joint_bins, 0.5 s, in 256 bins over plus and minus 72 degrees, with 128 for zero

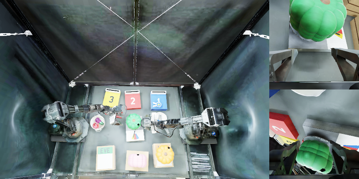R joints -2 -7 49 -70 16 57, 61 -88 93, 27 63 -73, -94 1 -33, 64. L joints 26 -4 48 -79 31 83, 63 93 95, -24 -71 -67, -94 -1 35, 64. Camera -227 4 1244, 44 0 -90, 1 -100 1

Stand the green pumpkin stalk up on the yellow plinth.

128 128 128 127 128 128 255 128 128 128 128 128 128 253
